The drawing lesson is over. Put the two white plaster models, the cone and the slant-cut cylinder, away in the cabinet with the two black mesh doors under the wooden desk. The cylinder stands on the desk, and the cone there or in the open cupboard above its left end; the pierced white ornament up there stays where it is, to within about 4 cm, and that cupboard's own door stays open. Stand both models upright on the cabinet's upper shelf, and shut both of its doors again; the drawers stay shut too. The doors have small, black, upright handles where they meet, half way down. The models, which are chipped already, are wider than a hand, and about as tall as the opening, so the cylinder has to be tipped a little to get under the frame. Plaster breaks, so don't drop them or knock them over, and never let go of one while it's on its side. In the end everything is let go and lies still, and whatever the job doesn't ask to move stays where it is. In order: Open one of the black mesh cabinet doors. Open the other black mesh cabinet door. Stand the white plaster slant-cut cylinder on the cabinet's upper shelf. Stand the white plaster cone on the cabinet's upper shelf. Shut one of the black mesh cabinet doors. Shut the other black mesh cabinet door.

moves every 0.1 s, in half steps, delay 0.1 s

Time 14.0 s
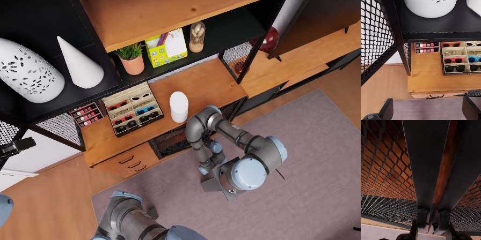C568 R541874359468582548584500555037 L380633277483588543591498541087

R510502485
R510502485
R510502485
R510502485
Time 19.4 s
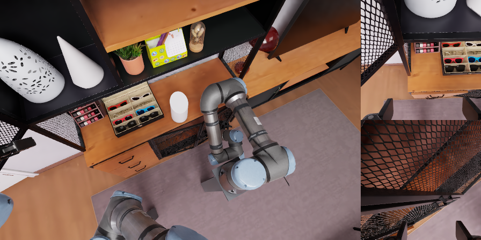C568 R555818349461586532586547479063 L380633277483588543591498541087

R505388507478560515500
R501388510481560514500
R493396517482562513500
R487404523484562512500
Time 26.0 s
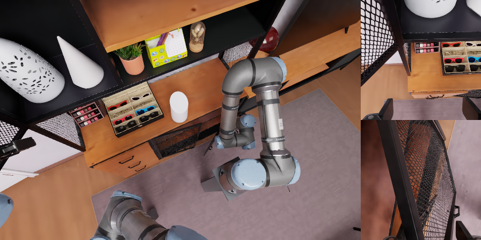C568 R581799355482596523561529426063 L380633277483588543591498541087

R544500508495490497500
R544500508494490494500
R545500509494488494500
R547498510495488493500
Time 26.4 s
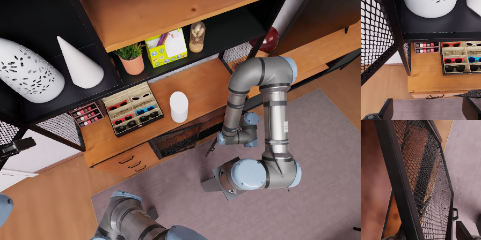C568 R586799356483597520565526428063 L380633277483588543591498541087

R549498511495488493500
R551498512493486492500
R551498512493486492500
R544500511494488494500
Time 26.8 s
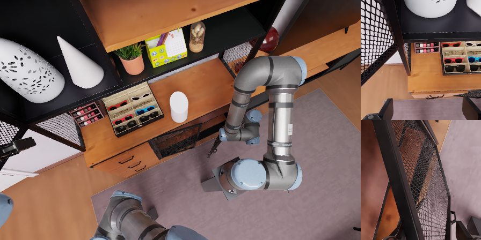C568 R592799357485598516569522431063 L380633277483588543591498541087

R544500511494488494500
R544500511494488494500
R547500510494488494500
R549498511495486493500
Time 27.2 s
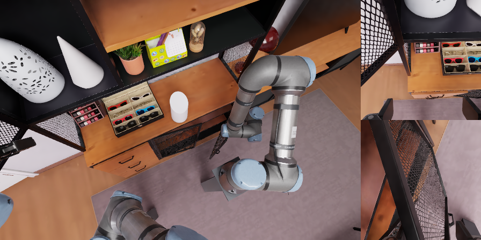C568 R597799358487598512573518434063 L380633277483588543591498541087

R551498512495486493500
R551498512495486493500
R551498512495486493500
R540500511496490495500
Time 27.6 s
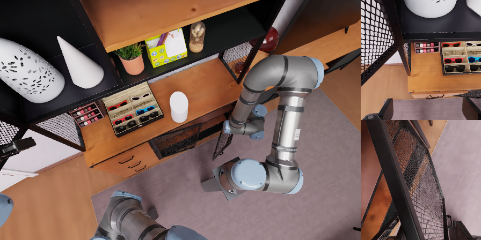C568 R603799359489599509577514438063 L380633277483588543591498541087

R540500511497488496500
R541500509499486497500
R544500511499484497500
R549500511499484497500
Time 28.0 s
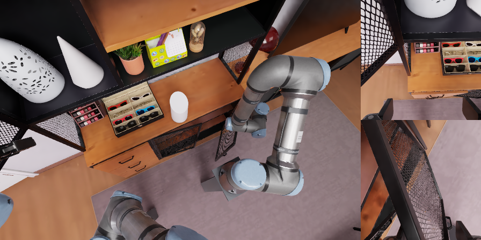C568 R608799359490599507581512442063 L380633277483588543591498541087

R551500512498482499500
R551500512498482499500
R549498511498482499500
R549498511500482500500
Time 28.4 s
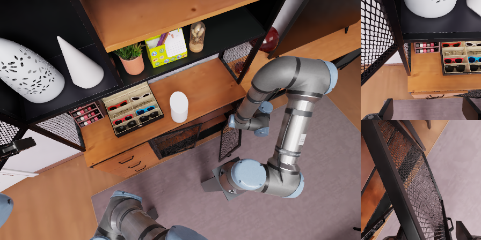C568 R614799360491599506585511448063 L380633277483588543591498541087

R549498511501482498500
R549500511501482498500
R551500512501482498500
R551500512500480500500
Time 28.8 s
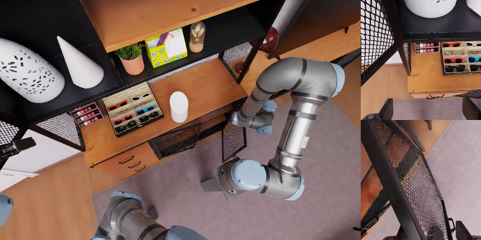C568 R619799361491599505588510455063 L380633277483588543591498541087

R551500512500480500500
R551500512500480500500
R550500514502480501500
R550500514502480501500
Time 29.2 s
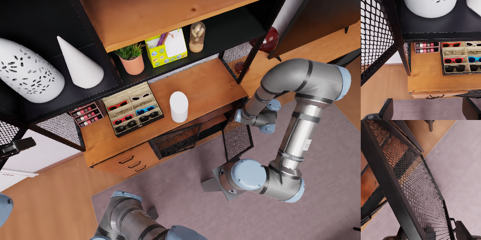C568 R625799362490599504592510462063 L380633277483588543591498541087

R550498514502480501500
R550498514500480500500
R548498513500480500500
R548498513500480500500
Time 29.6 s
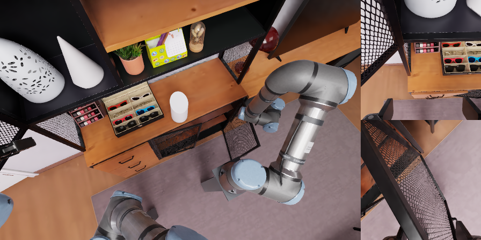C568 R631799364490599503595511470063 L380633277483588543591498541087

R548496513500480500500
R550494514501480498500
R550492514503480499500
R548492513503480499500
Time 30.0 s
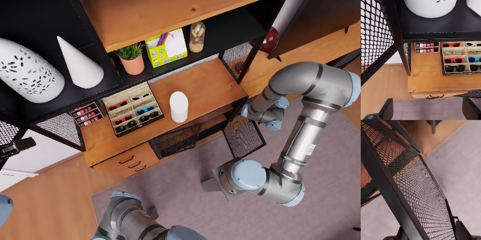C568 R636798365490599502597510478063 L380633277483588543591498541087

R537494511502484501500
R527450508500490500500
R517406507500494500500
R509410505
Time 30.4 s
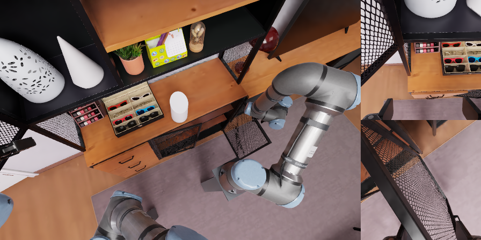C568 R641796366490599502598510485063 L380633277483588543591498541087

R504428500
R503458499
R503478499
R503490499
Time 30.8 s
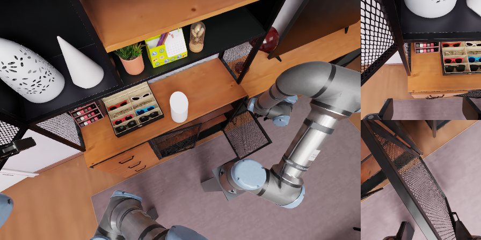C568 R641787366490599501598510485063 L380633277483588543591498541087

R502496501
hold
hold
R500504500
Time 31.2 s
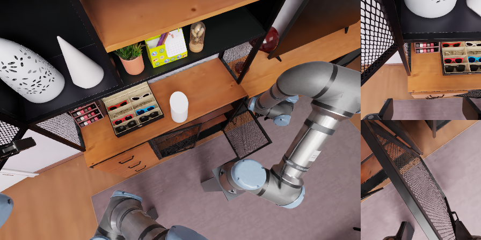C568 R642786366490599502598510486063 L380633277483588543591498541087

R500504500
R500504500
R500504500
hold
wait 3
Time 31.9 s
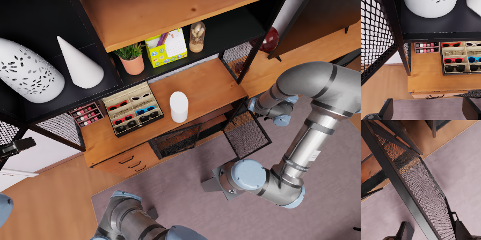C568 R642786366490599502598510486063 L380633277483588543591498541087

hold
L501502503
L504510514498506499500
L509522530496512500500
L516538550491522500500
L527558572487530499500
L542576594484540500500
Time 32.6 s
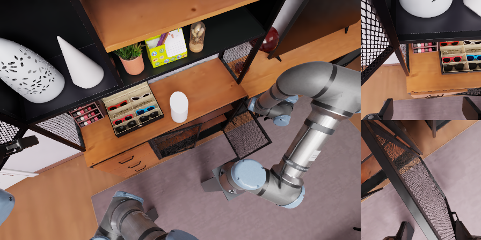C568 R642786366490599502598510486063 L381635280485589543593498537087

L561594613481548501500
L583612632477554504500
L612628646476560507500
L641644655475566509500
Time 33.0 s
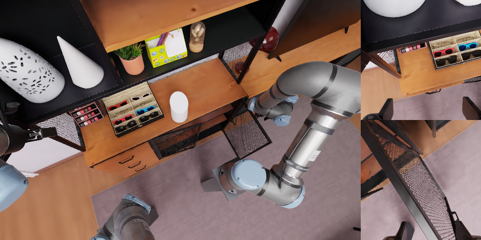C568 R642786366490599501598510486063 L387645293492592538598501519087

L619616620480552507500
L645626618481556510500
L672638615480560512500
L642612587485548510500
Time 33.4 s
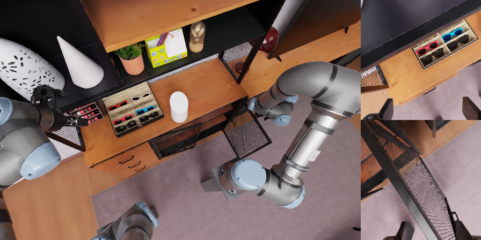C568 R642786366490599502598510486063 L402661310497595531600505494087

L676630587483554514500
L704644578484558516500
L669616559486546513500
L700632548486552517500
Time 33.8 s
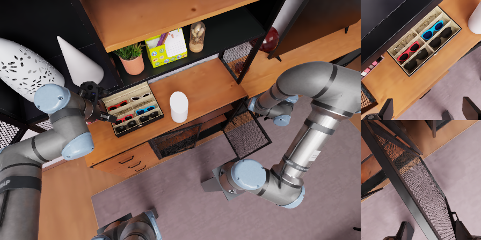C568 R642786366490599502598510486063 L423676321498597524595509471087

L722642533488556518500
L681614520490544515500
L702626506490550518500
L712632489492550518500
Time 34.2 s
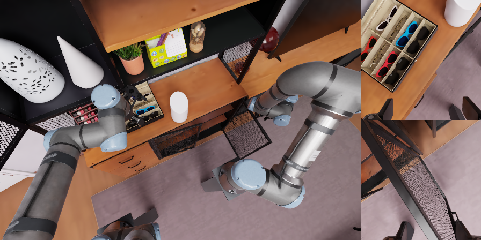C568 R642786366490599502598510486063 L446691326496598520586513451087

L726640471493554521500
L679610473496542516500
L673608460496542516500
L659600453497538514500
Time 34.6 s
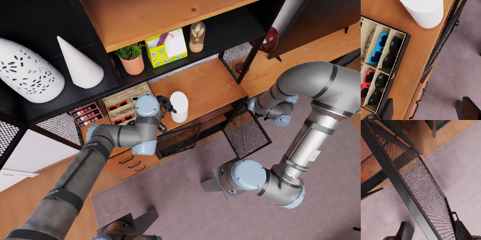C568 R642786366490599502598510486063 L471706324493598518573518434087

L648594447497538514500
L629582448498532512500
L597562457499524511500
L564542471499516506500
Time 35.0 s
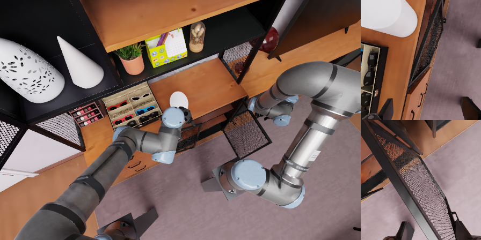C568 R642786366490599502598510486063 L489717319490598518561521424087

L537526482500510504500
L519514490
L508508493
L504504497
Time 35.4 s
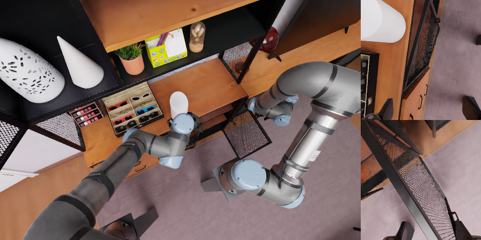C568 R642786366490599502598510486063 L495721316489598519557522420087

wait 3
L505506507
L519520531504502502500
L542542564506504506500
L571570603511508509500
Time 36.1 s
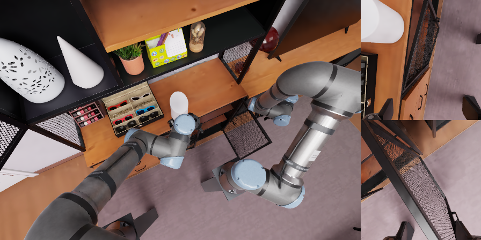C568 R642786366490599502598510486063 L496723317488598519556522420087

L601606631515510510500
L628644648518514512500
L606622618515510510500
L620650614517512511500
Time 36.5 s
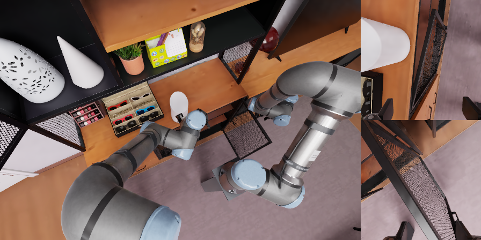C568 R642786366490599502598510486063 L506734331485596524551529419087

L627676604518512512500
L640708598521514512500
L612670571518510510500
L611678556518510510500
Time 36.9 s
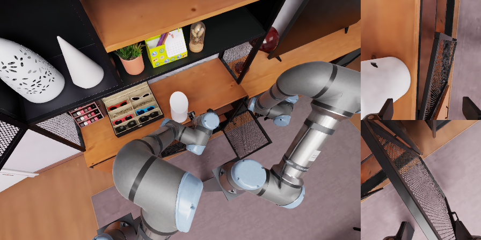C568 R642786366490599502598510486063 L521754344481593532545537419087

L600672539517508507500
L590664527515508506500
L571634516513506505500
L547592510508504502500
